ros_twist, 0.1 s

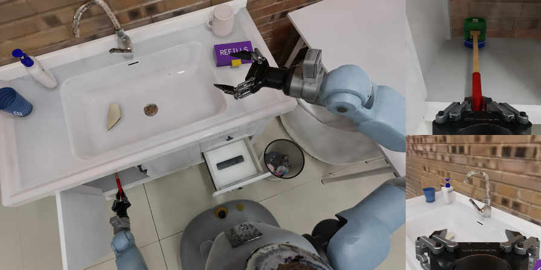R 515 -96 806, 66 66 -34, 71 -71 0, 103. L 432 467 58, 85 1 -52, 1 -100 0, 18. Camera 201 73 1339, 28 -10 -95, -34 -94 0

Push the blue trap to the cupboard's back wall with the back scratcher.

right_twist: {linear: {x: 0.000, y: 0.000, z: 0.000}, angular: {x: 0.00, y: 0.00, z: 0.00}}
right_gripper: {position: 0.104}
left_twist: {linear: {x: 0.046, y: 0.004, z: -0.022}, angular: {x: -0.01, y: 0.03, z: 0.02}}
left_gripper: {position: 0.000}
